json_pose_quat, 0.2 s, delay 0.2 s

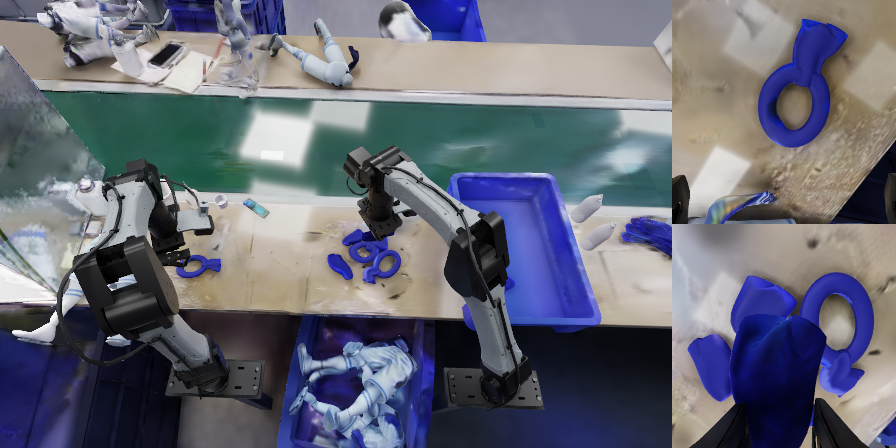R 340 -49 108, -5 -5 -100, -87 -48 7, 33. L 280 430 114, 0 1 -100, -91 -40 -1, 97. Camera -107 48 922, 50 1 -87, 3 -100 1
{"right": {"position": [0.340, -0.049, 0.108], "rotation": [0.036, 0.860, -0.509, -0.009], "gripper": 0.033}, "left": {"position": [0.280, 0.430, 0.114], "rotation": [0.004, -0.838, 0.546, 0.002], "gripper": 0.097}}

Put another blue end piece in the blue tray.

{"right": {"position": [0.343, -0.050, 0.112], "rotation": [0.032, 0.861, -0.507, -0.004], "gripper": 0.000}, "left": {"gripper": 0.098}}
